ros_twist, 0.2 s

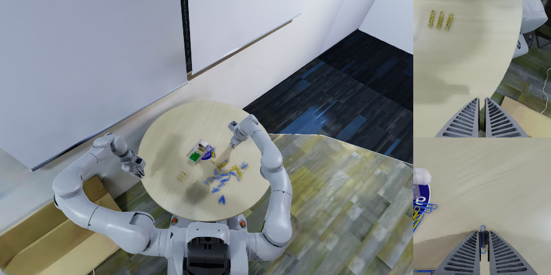R 690 -140 17, 22 18 -96, 64 -77 0, 14. L 419 396 75, -5 -17 -98, -94 34 -1, 9. Camera -142 0 1317, 56 2 -83, 4 -100 0

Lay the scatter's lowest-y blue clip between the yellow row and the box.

right_twist: {linear: {x: 0.001, y: 0.005, z: -0.005}, angular: {x: 0.00, y: 0.00, z: 0.00}}
right_gripper: {position: 0.003}
left_twist: {linear: {x: 0.000, y: 0.000, z: 0.000}, angular: {x: 0.00, y: 0.00, z: 0.00}}
left_gripper: {position: 0.010}
